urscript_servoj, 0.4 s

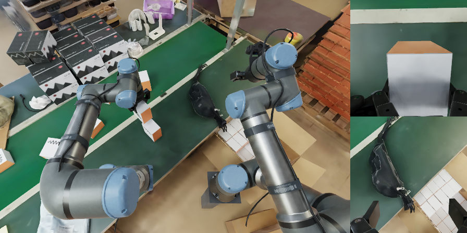R joints -72 -55 -111 -77 83 15, 379 -330 430, 47 2 -88, 2 -100 -1, 88. L joints -88 -73 -120 -77 90 -41, 365 162 225, 0 0 -100, 69 -73 0, 63. Camera -190 -45 1094, 50 2 -87, 1 -100 -2
servoj([-1.2564, -0.9595, -1.9360, -1.3366, 1.4479, 0.2586]) # right
rq_move(0) # right
servoj([-1.5273, -1.2813, -2.0975, -1.3352, 1.5741, -0.7233]) # left
rq_move(72) # left

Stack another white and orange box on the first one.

servoj([-1.6615, -1.2142, -2.2004, -1.2998, 1.5740, -0.8528]) # left
rq_move(189) # left
